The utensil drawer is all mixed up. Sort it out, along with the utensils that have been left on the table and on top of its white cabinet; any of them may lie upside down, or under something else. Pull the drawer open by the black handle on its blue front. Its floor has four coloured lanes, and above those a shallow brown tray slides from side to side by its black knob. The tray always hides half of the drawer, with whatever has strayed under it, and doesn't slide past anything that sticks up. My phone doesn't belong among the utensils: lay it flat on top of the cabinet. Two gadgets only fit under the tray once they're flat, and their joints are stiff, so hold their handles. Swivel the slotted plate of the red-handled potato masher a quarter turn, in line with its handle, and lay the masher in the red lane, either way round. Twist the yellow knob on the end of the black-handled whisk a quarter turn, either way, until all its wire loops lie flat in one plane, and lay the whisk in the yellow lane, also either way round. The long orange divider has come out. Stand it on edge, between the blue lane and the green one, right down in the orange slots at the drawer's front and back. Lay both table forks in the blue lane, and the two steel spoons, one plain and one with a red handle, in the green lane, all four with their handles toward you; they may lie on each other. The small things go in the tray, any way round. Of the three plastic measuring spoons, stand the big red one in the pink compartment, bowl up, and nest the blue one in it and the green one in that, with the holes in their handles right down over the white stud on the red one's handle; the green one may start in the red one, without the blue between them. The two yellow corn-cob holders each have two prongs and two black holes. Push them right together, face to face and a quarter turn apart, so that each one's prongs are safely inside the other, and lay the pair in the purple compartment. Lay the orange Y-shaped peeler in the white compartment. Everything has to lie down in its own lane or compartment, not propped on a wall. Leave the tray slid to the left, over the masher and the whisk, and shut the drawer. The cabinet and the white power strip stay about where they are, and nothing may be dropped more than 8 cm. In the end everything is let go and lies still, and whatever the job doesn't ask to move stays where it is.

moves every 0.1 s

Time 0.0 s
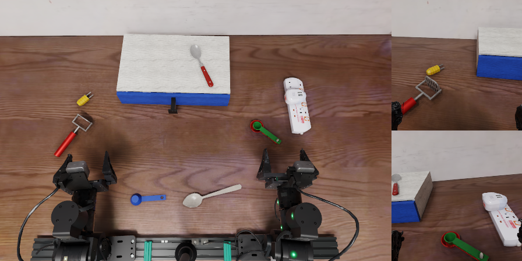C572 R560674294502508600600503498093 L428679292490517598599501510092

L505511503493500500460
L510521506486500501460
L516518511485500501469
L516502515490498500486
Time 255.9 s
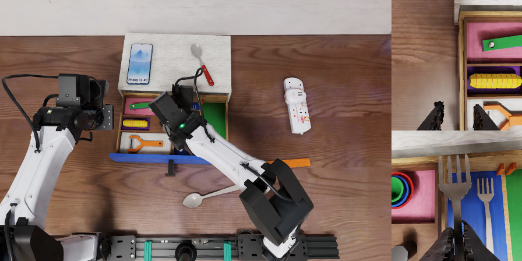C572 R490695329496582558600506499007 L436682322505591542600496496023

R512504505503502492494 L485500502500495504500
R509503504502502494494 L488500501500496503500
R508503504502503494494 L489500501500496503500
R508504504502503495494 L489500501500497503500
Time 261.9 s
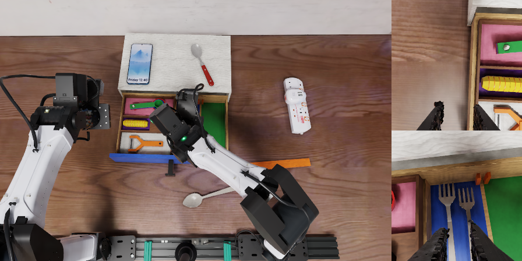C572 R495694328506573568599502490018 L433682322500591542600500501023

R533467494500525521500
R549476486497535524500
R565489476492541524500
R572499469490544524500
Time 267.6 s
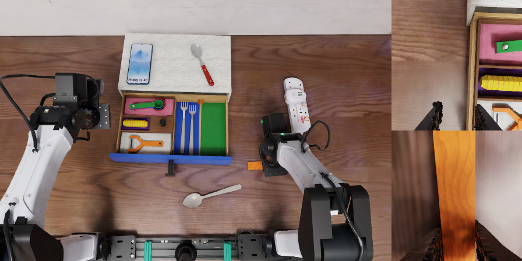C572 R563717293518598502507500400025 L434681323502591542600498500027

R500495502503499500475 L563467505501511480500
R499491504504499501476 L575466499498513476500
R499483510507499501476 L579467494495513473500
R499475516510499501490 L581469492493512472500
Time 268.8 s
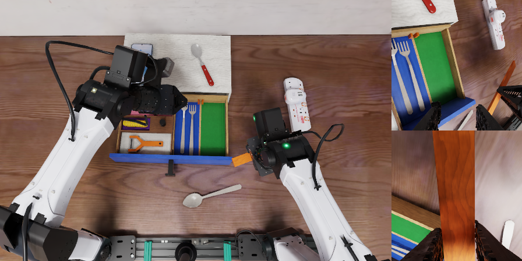C572 R543689296497597525537525410025 L492657321564572527577442473028

R422458518519462522490 L513503502498501496500
R419455518521461523490 L510504500497502498500
R418454517523460524490 L507506499497502498500
R419454515523459524490 L507505499497502499500
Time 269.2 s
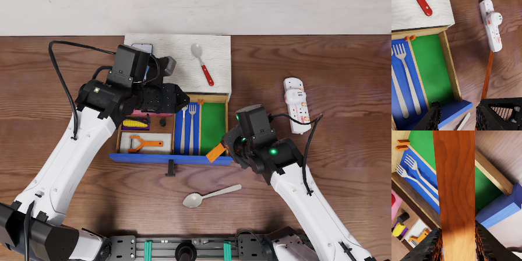C572 R520681303467587538557550435025 L494657322565571527576441474028

R425455517525462523490 L507504498498502499500
R430456519526466521490 L507504499498502499500
R446462514521474516490 L505503499
R461469507516480512490 L503501500
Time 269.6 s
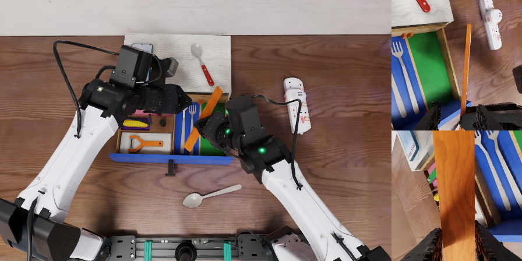C572 R502671311441567545559573467025 L495659322565571525576440474028

R475476502510486508490 L502499500
R483481498507489505490 L501498500
R487484496505491504490
R488483497505492504490
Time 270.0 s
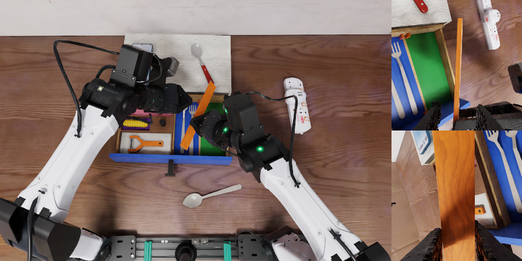C572 R500670312438564544559576473025 L495658322566571525575440473028

R488483497505493504490
R489484498505493504490
R490485498504495503490
R493487499503496502490
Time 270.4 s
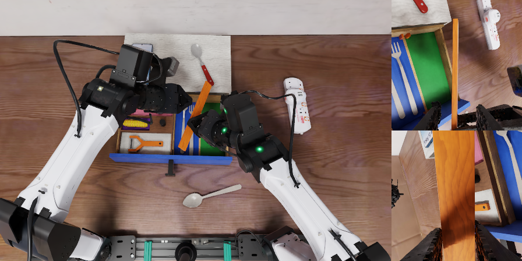C572 R498668311434562543558578477025 L495658322566571525575440473028

R496489501503498502490
R499493501
R500497500
R501498500
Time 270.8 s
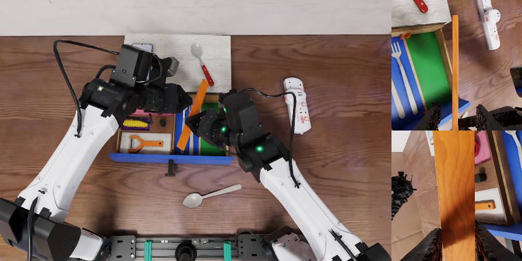C572 R497667311433561542558579479025 L495658322566571525575440474028

R501498501
R501498500
R501498500
R501498500
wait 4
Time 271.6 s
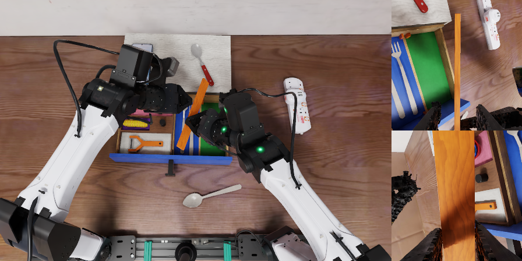C572 R497666311432560543558579480025 L495658322566571525575440473028

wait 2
L504508498499500500500
L509516495497501501500
L513522498498500501500
L513528501498499501500
L510527504498497502500
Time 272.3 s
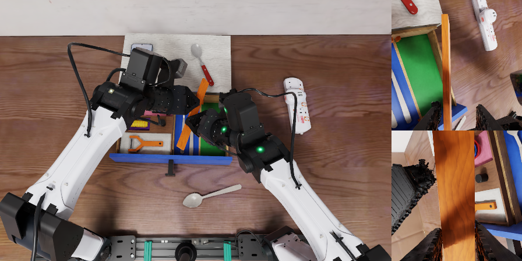C572 R497666311432560543558579480025 L501661322567569525574439471028

L507523505498497502500
L504518504498497502500
L500516502498497502500
L498513500499498502500
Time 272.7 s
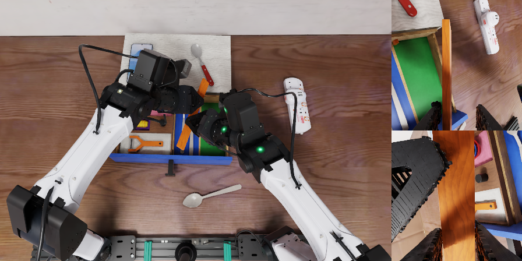C572 R497666311432560543557579480025 L503663324567569526574439472028

L497512499
L497512498
L497511498
L497511498
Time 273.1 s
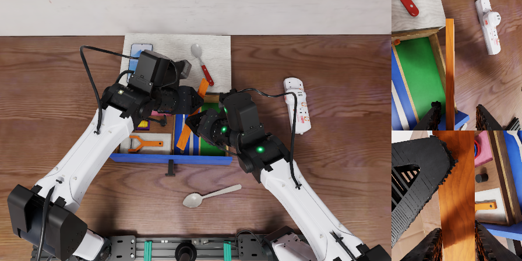C572 R497666311432560543557579480025 L503665324566570526575439473028

L498508498
L499504499
hold
hold
